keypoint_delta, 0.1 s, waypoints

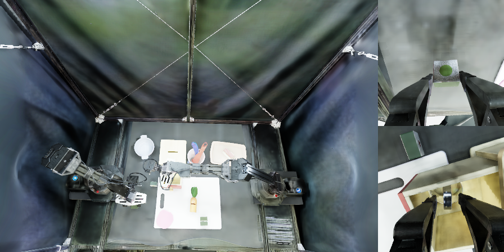R -96 1147 248, -15 99 3, 27 1 96, 26. L -266 1184 103, 0 99 -10, 100 0 -1, 37. Camera 1236, 2 90 44, 100 -2 0

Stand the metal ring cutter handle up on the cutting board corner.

R500514500511502525496501475 L501499501486500499512500500
